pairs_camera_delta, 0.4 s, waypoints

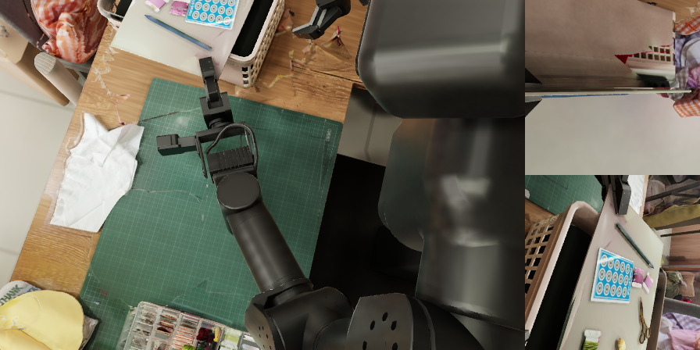R 53 -330 902, -82 16 55, -3 -97 24, 107. L -112 -219 902, -23 -95 22, 0 -22 -97, 4. Camera 972, 0 -23 -97

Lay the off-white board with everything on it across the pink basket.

L: position x=+1 y=+1 z=+2 rotation rx=+0.4 ry=-0.2 rz=-0.1 grip=+23
